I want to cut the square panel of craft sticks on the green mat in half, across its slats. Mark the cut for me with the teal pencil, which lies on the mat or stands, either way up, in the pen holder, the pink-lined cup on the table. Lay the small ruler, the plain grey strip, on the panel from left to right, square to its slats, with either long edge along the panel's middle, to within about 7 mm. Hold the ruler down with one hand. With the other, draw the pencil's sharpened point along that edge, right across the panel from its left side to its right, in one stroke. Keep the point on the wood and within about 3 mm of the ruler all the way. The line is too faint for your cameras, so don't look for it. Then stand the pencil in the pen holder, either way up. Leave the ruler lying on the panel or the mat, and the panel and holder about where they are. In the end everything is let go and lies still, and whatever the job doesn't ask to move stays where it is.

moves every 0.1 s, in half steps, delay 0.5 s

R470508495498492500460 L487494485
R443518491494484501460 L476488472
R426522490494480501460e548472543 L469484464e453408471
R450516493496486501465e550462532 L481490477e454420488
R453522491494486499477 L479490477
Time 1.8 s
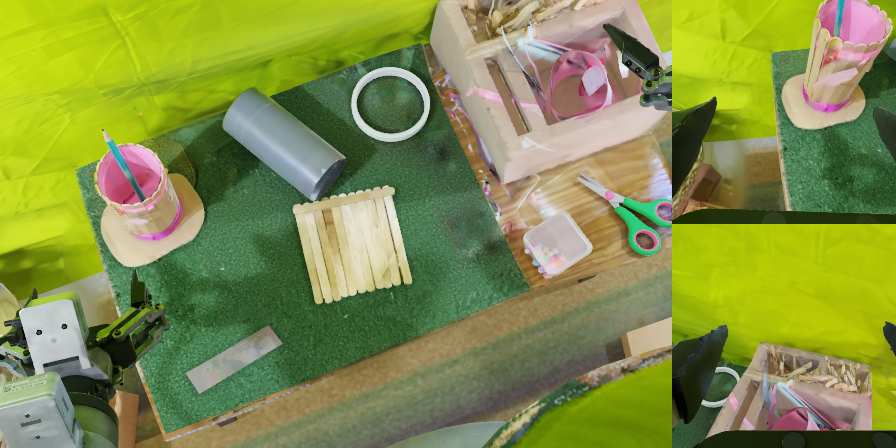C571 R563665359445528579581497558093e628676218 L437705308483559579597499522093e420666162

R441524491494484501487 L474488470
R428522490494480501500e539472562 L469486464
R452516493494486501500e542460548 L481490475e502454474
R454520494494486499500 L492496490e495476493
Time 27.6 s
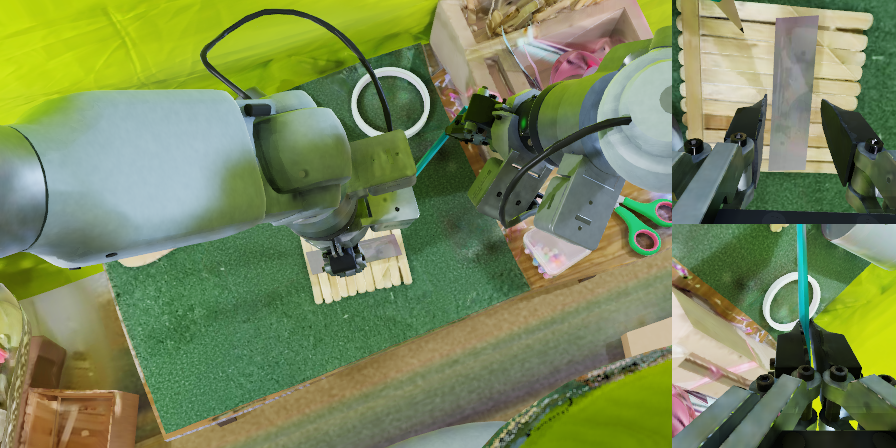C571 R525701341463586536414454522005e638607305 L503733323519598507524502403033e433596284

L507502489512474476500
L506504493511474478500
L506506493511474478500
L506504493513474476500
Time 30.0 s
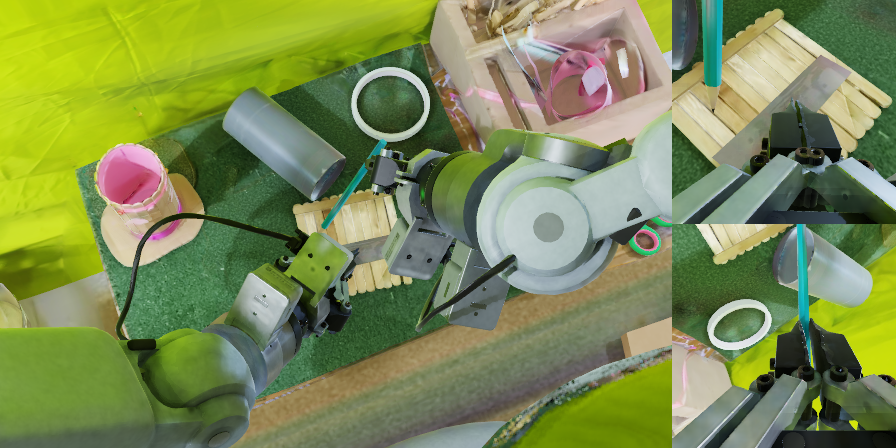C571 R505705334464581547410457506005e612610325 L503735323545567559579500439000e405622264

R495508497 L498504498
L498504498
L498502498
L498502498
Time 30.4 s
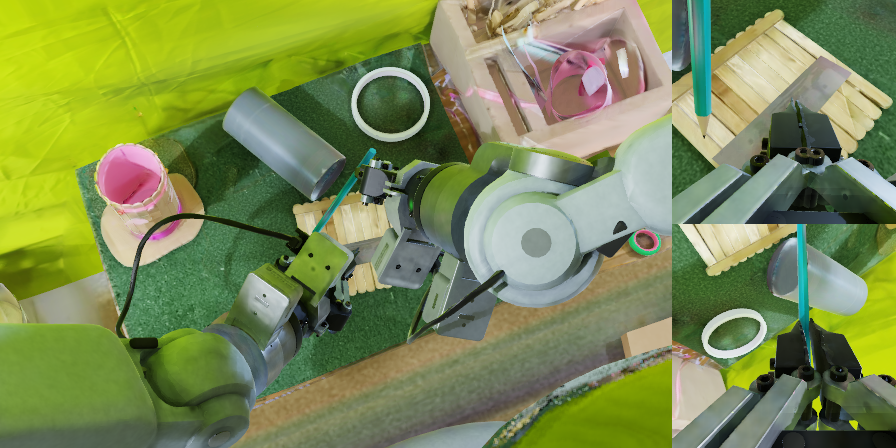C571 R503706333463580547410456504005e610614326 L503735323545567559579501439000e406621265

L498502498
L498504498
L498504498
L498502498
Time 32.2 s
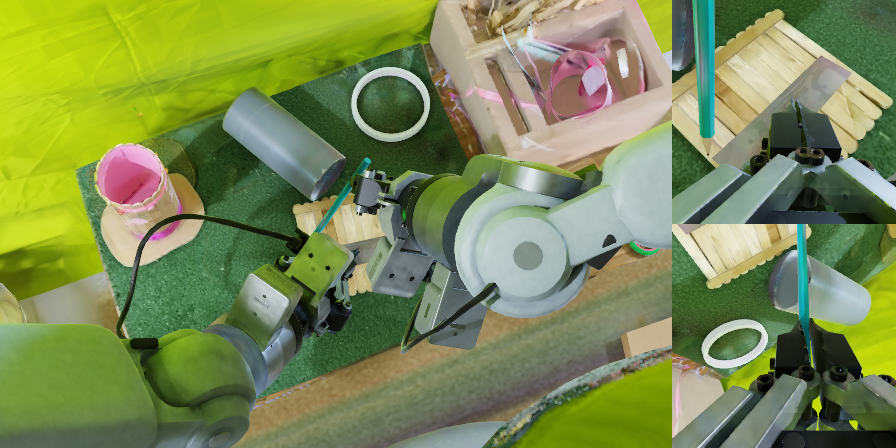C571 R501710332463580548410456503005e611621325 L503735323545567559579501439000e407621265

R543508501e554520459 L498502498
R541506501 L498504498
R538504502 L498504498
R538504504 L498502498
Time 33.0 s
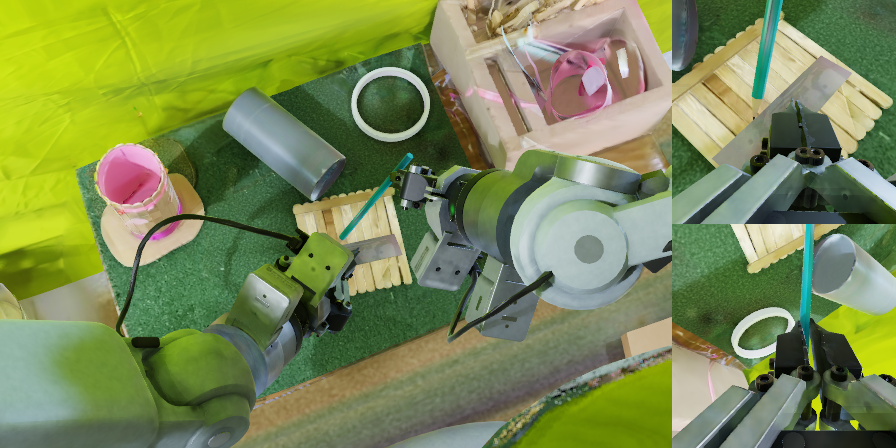C571 R513712334463580548410456504006e626627315 L503735323545567559579501439000e408620266

R538502504 L498502498e510490510
R536502506 L498502498
R536502504 L498502498
R524494503 L498504498
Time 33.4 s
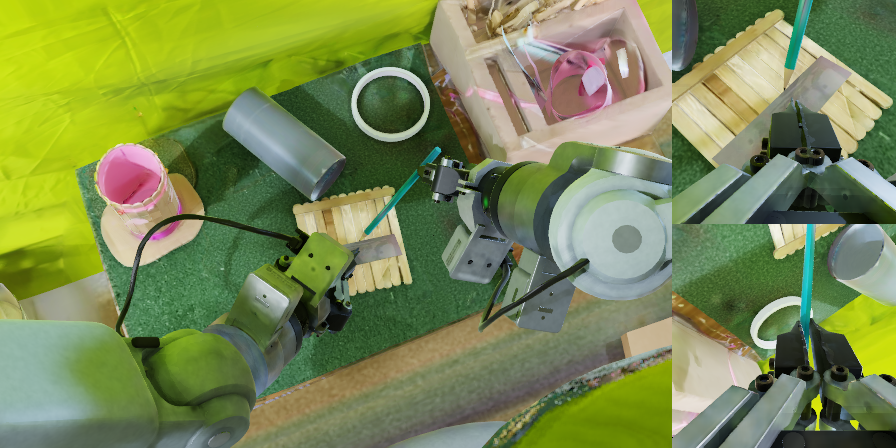C571 R520712336463580547410456504006e634625308 L503735323545567559579501439000e408620267

R512486503 L498504498
R507470504 L498500498
R513458507 L498496498
R488448510504498499495 L498486498
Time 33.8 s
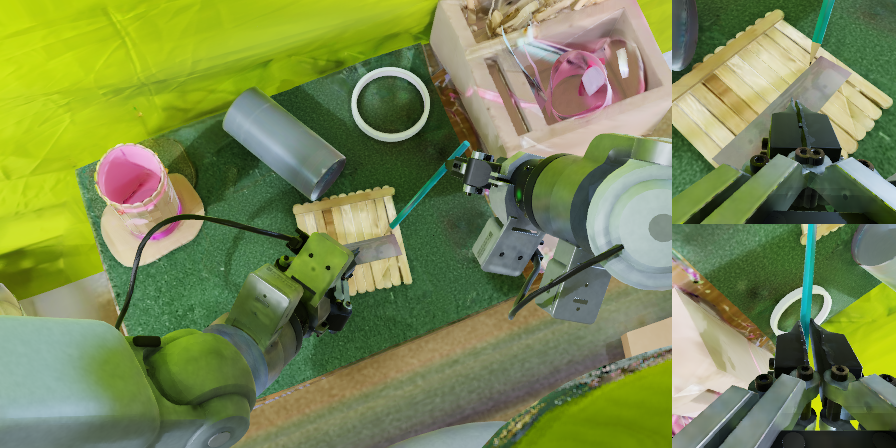C571 R527712337463580547410456504006e640623301 L503735323545567559579501439000e409619268

R459444509507496497495 L498476498
R443446506507492497495 L502470502
R439456505507492497495 L494464492502500498540
R434462502507492495495e441520563 L484458480502500498540
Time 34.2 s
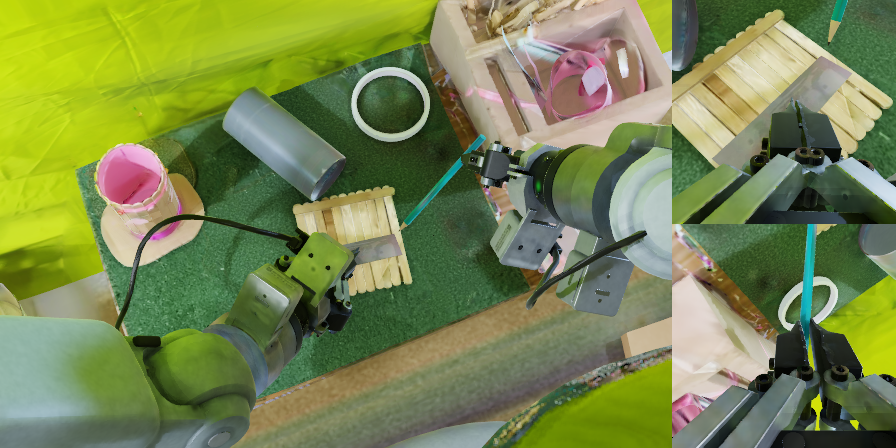C571 R530709338464581547410457505006e643621298 L503735323545567559579501439000e408619267

R428464500505492495495e431522569 L477456472500500498540
R455478500 L489470483500502498536
R456478503505496497495 L486476480500502498522
R446474502506496493495 L476478472502502498513
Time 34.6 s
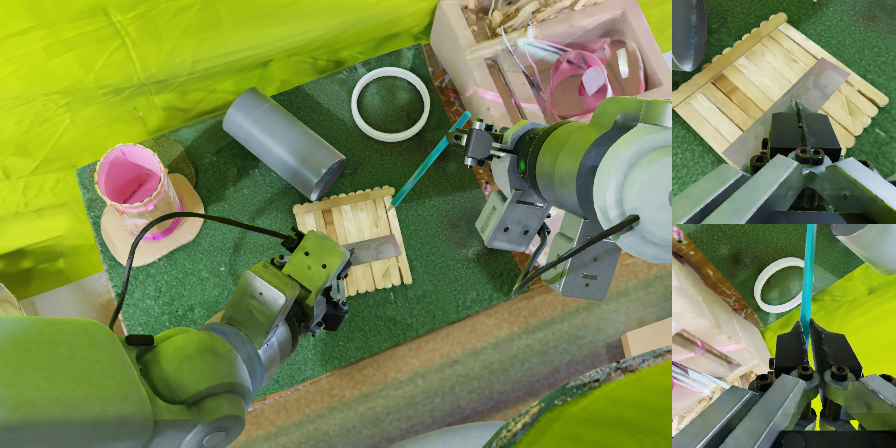C571 R524699340464580549409459501006e639621303 L502732322544568559580501440002e407615266

R426464502507492495495 L467476464
R456478503505494497495 L485482476
R458478503505496497495 L484480478
R447474500505494495495 L477476472
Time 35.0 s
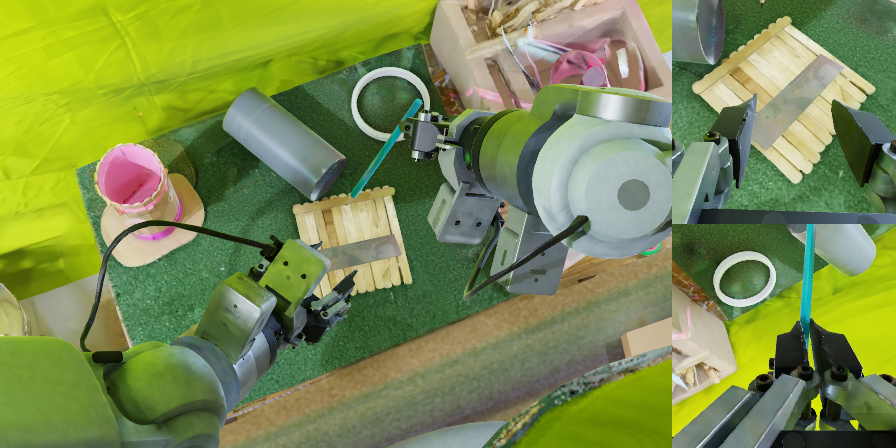C571 R512694340465579550407462495006e627624315 L497726318544568559580501440055e402610259

R428464500507492495495 L467476466
R458478503505496497495e447460527 L484482480
R458478503505496497495e445450525 L501488496
R450474503506494493495 L510490502
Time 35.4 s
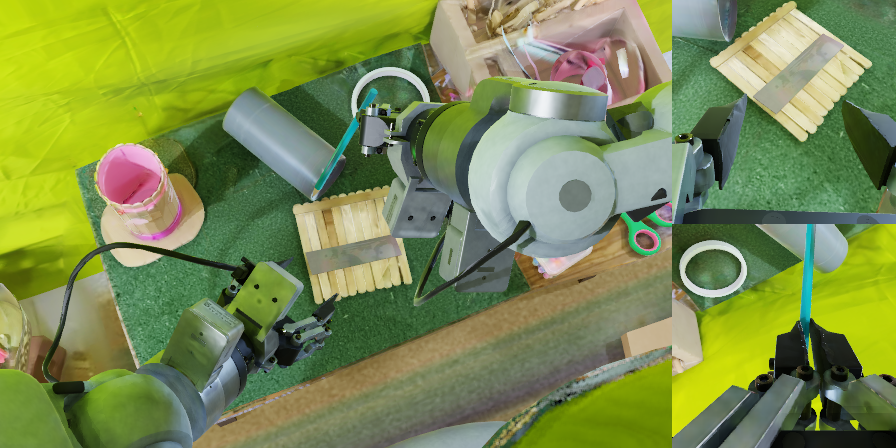C571 R502689340465578551407465490006e616623323 L491724312544568559580501439059e399606253

R432468501508492494495 L508490502
R458478503505496495495 L507490504
R458478503505496495495e444446510 L507490504
R446474502505496495495e430432509 L506494501
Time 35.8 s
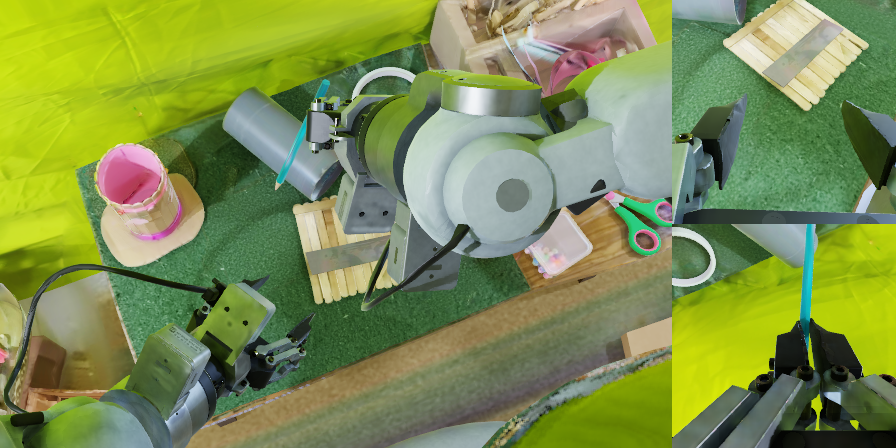C571 R492684340465578553406468486006e603619329 L485722307544568559580501440059e395603246

R431464505510494494495 L504496501
R460482503505496495495 L502496502
R459486501505496495495e449452497
R444484502506494493495e432440493
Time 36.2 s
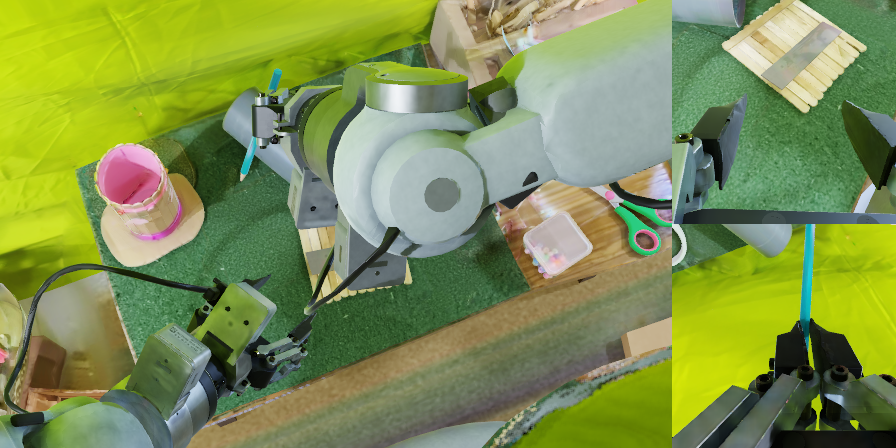C571 R481679340467577554406473481006e589612333 L486721307544567559580501439059e395603246

R434478504510492494495
R460488505505496495495
R467498503503496497495e458466488
R467500503505498497495e456460486
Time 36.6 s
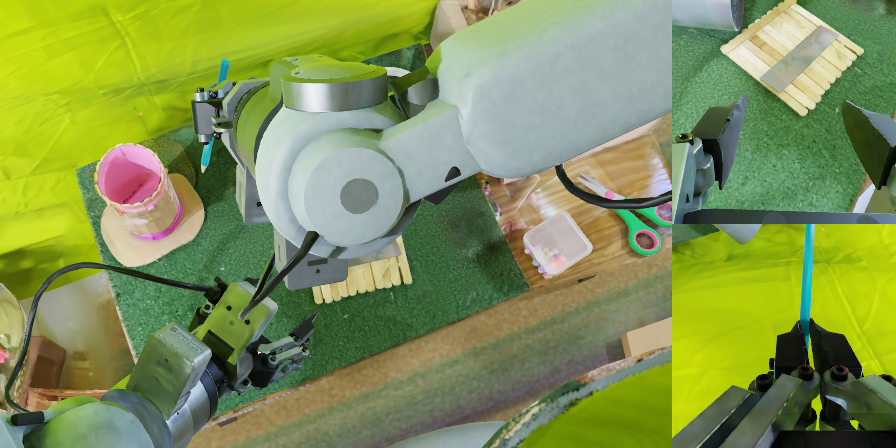C571 R472675340467576556406476476006e578604334 L486720308545567559579501439059e395602246

R468498505507498495495
R475502501503496495495
R479502501
R483502502502498498495e476478488
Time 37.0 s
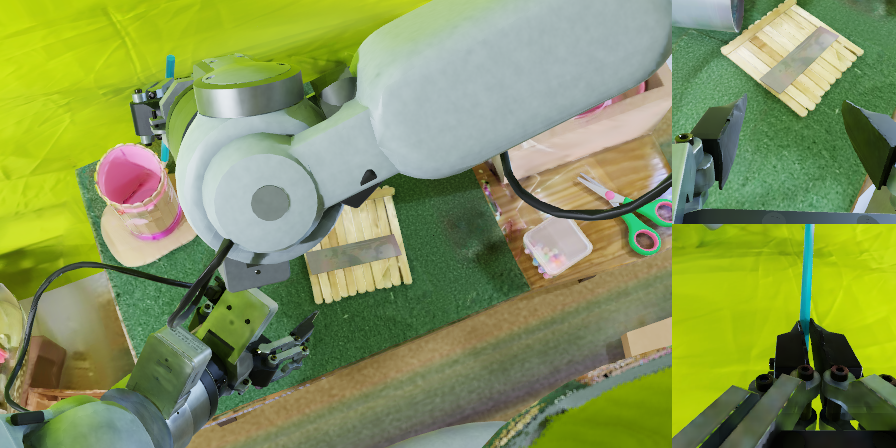C571 R460673339467576556406480471006e566596332 L486720308545567559579501439059e395602246

R485502501e476474488
R487500503505500497495
R487502501
R488502499503498497495
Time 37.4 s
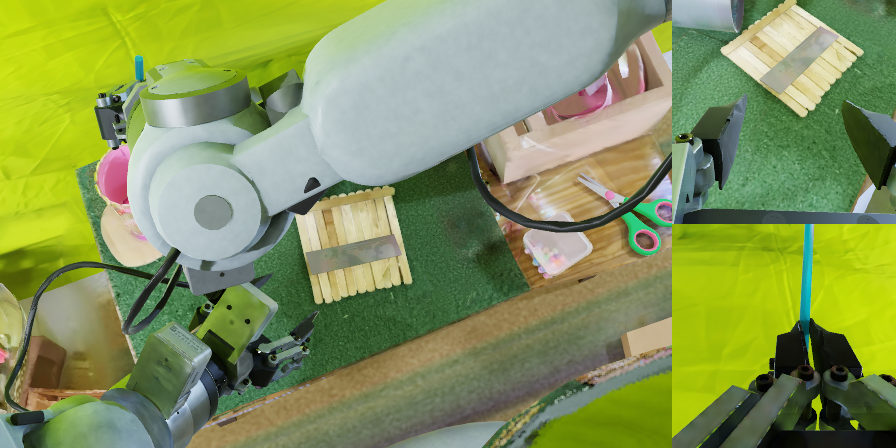C571 R455672340467575558407483468006e560592331 L486720308545567559579501439059e395602246

R495500503
hold
hold
hold
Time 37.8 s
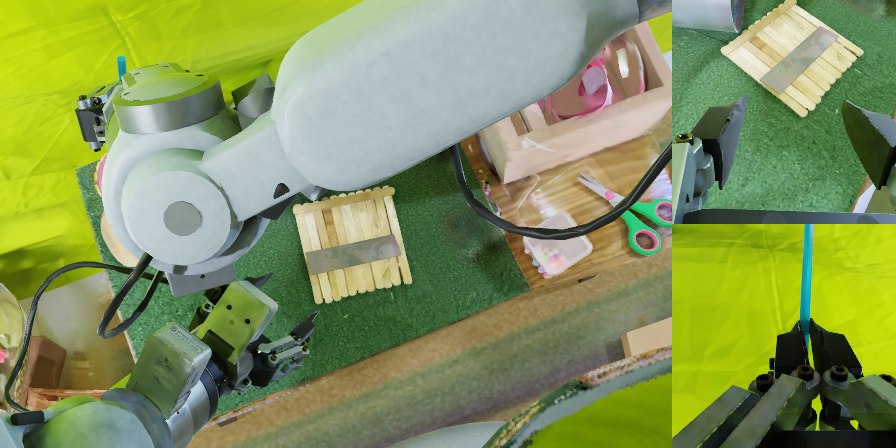C571 R451673340467574559407485467006e556589329 L486720308545567559579501439059e395602246

hold
hold
hold
hold
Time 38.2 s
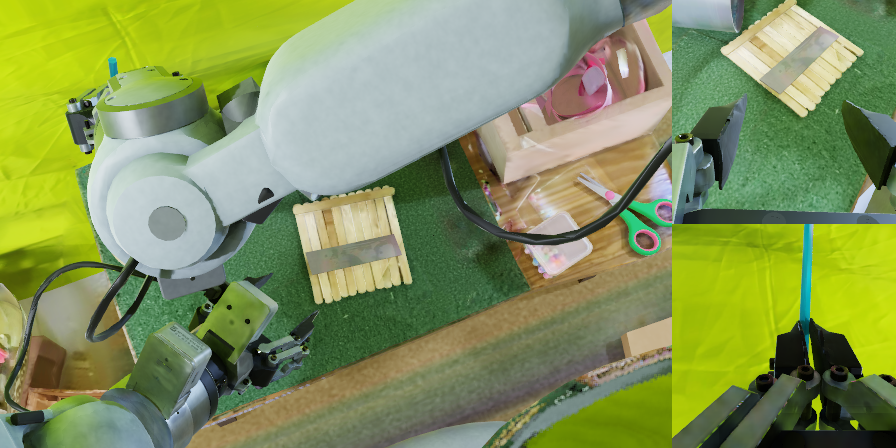C571 R450673340467574559407486466006e554589329 L486720308545567559579501439059e395602245

R506506508 L494500470
R513510515 L491500441
R513510513 L490506444
R502536498 L493504449
R493562486 L488500444
R493568484 L488502444
R493564486 L490502444
R489568487 L489502440
R491564484 L490504444
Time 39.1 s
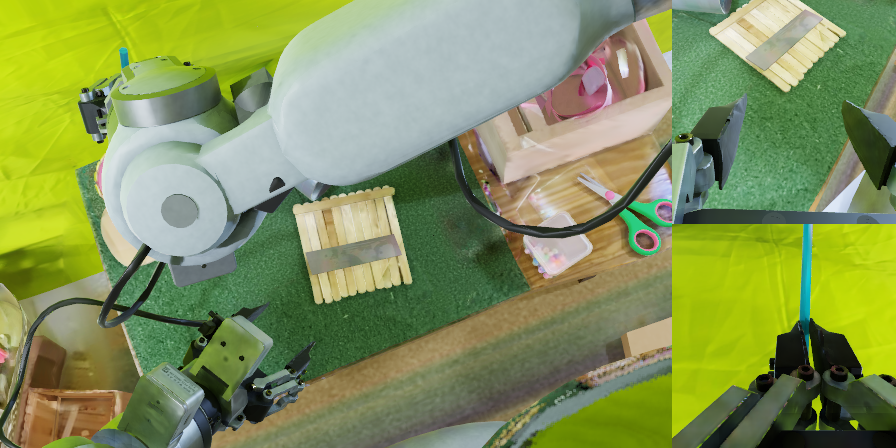C571 R452674342468573560407486467006e555589329 L485720299545567559579501439059e393602241

R493564486e484562507 L492502470e492502470
R490568488e486574507 L496502491e496502483
R494568482
R495544487
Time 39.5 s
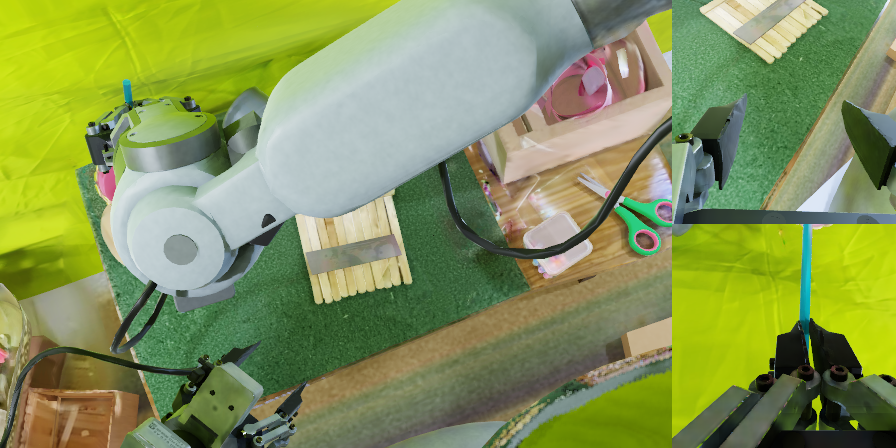C571 R450686340467573560407486466005e551596330 L484720288545566560579501439059e391602234

R495528493
R497516495498500502540e503532503
R498508498498500502540e507526504
R500504498498502502533
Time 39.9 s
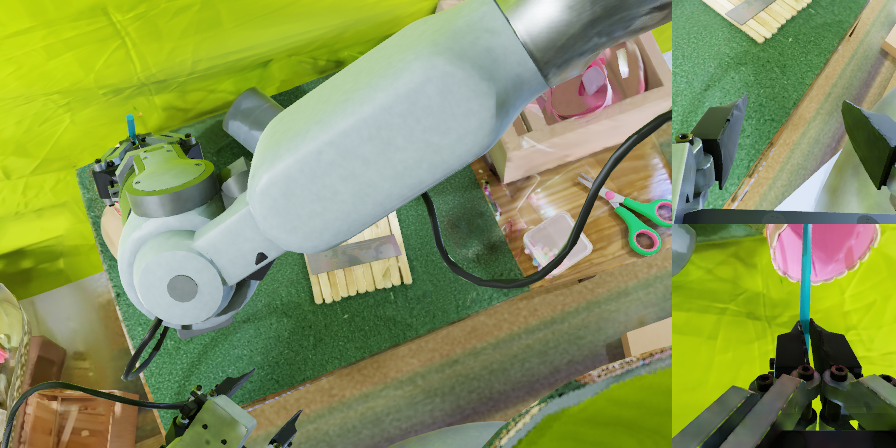C571 R448701337468574559407486466005e547607331 L483720283545567559579501439059e389603229

R498500498500502500514
hold
hold
hold
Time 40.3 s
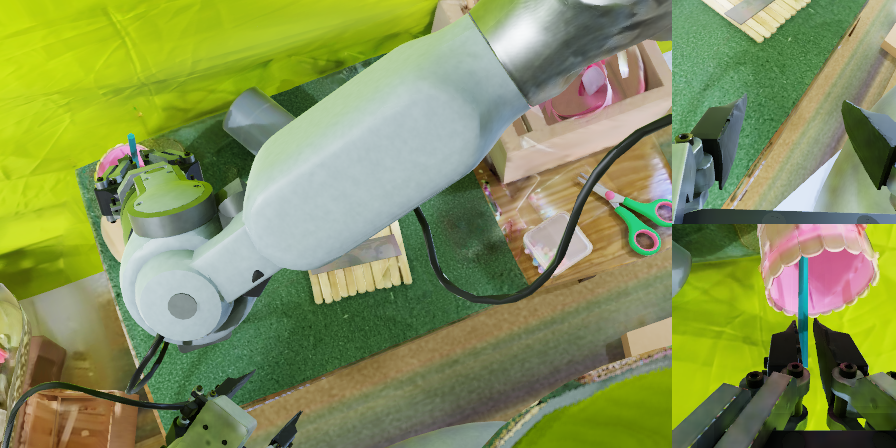C571 R448704336467574559407486466021e545611331 L483720283545567559579501439059e389603229

hold
R507474487
R516448475
R515434469
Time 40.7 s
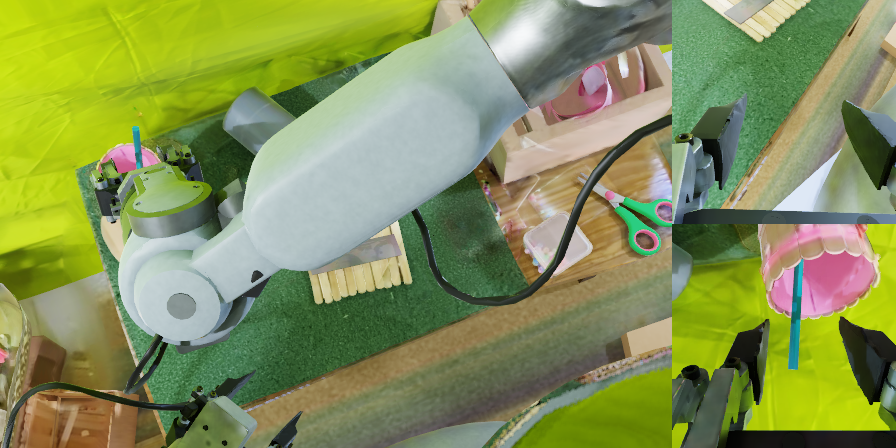C571 R448704336468574559407486467044e545612331 L483720283545567559579501439059e389603229

R510454476e514482503
R506462481e510486502
R507466485
R507464487
R506470491
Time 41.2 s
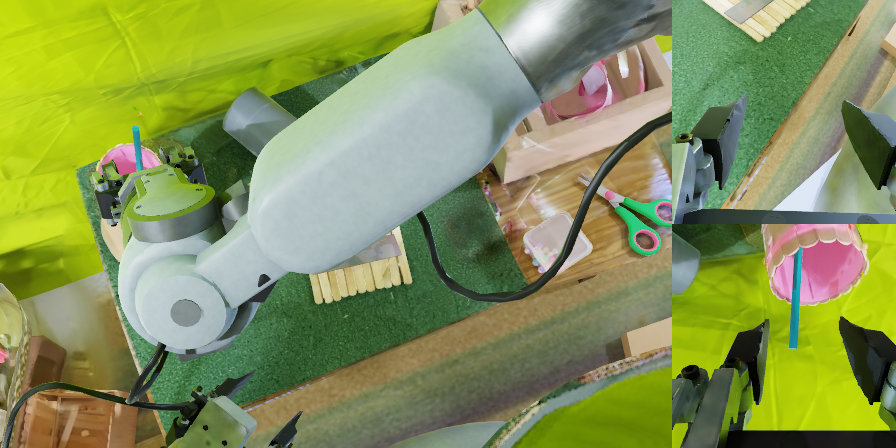C571 R450696333468574559406486467044e547609331 L483720283545567559579501439059e389603229

R504476493
R503482495
R503484495e501468494
R505484495e499464494
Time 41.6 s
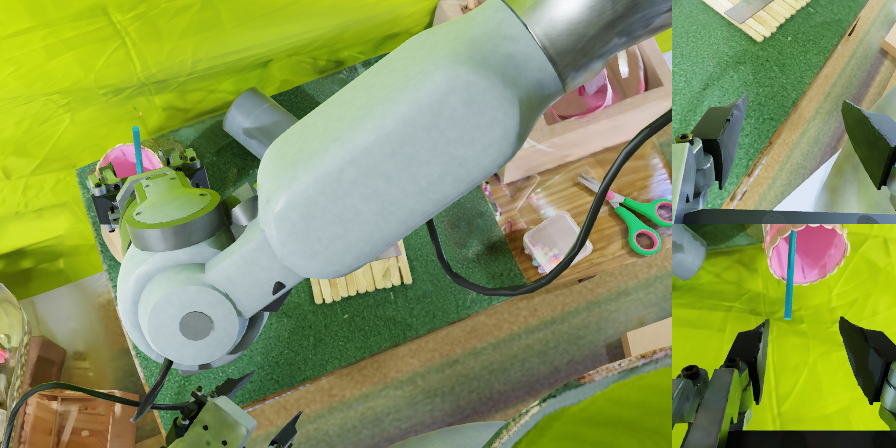C571 R451690330468574559407486467044e548605331 L483720283545567559579501439059e389603229

R503482497
R504486493
R503492495
R500494498
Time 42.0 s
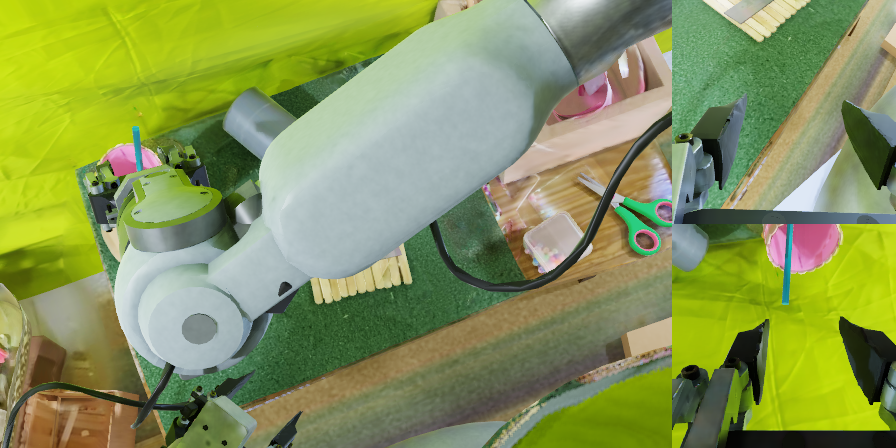C571 R452686329468574559407485467044e549603331 L483720283545567559579501439059e389603229

Re500486498
Re500486498
hold
hold
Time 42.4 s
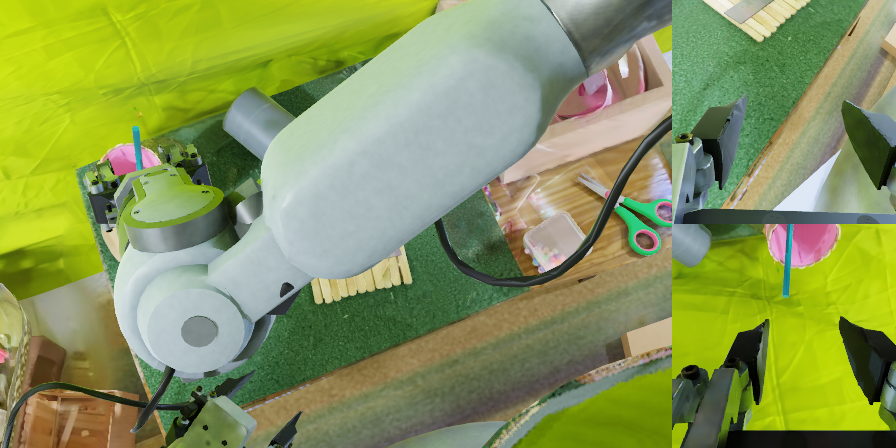C571 R452683328468574559407486467044e549598330 L483720283545567559579501439059e389603229

hold
hold
hold
hold
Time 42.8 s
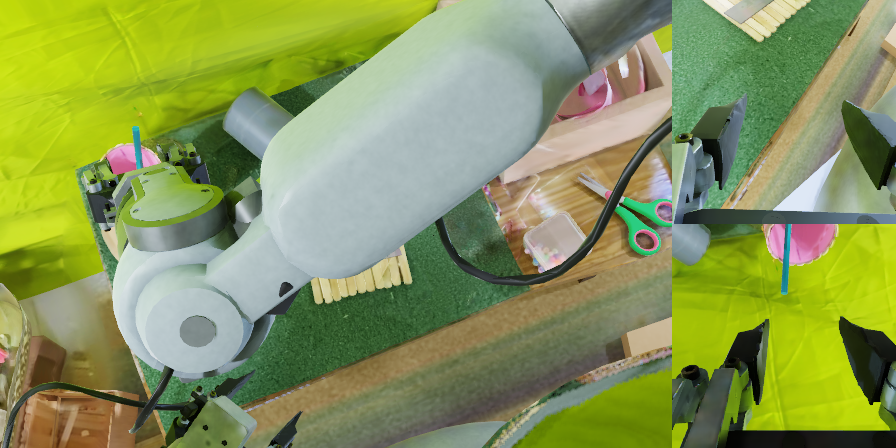C571 R452683328468574559407485467044e548597330 L483720283545567559579501439059e389603229

hold
hold
hold
hold
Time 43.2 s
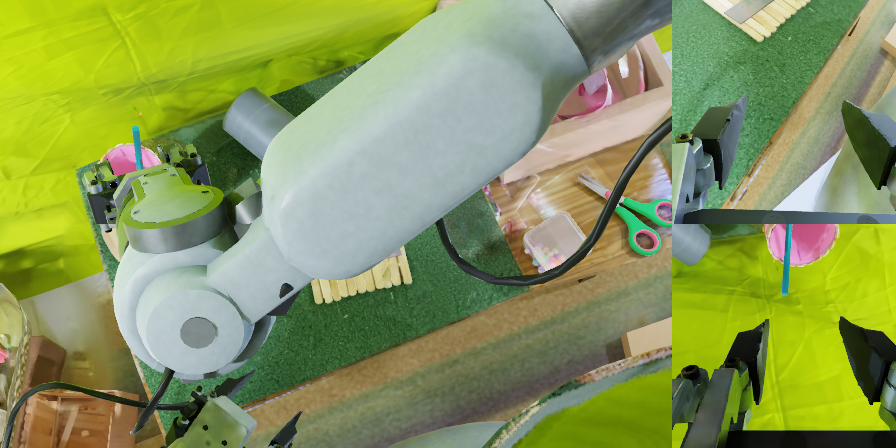C571 R453683328468574559407486467044e548597330 L483720283545567559579501439059e389603229

hold
hold
hold
hold
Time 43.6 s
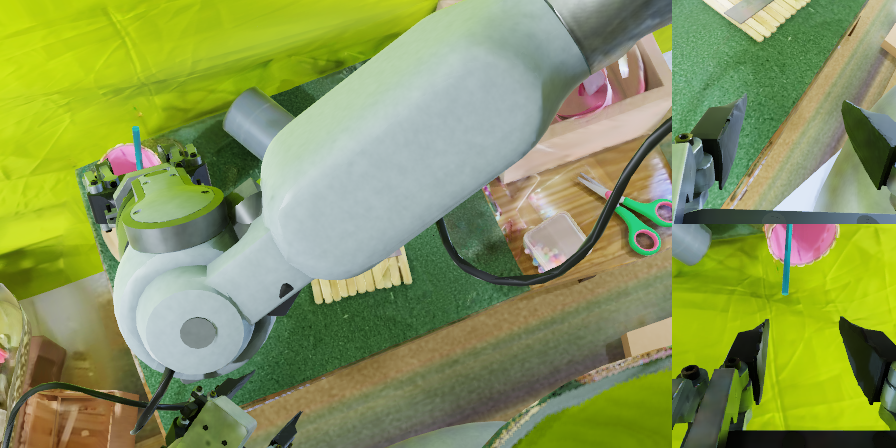C571 R453683328468574559407486467044e548596330 L483720283545567559579501439059e389603229

done
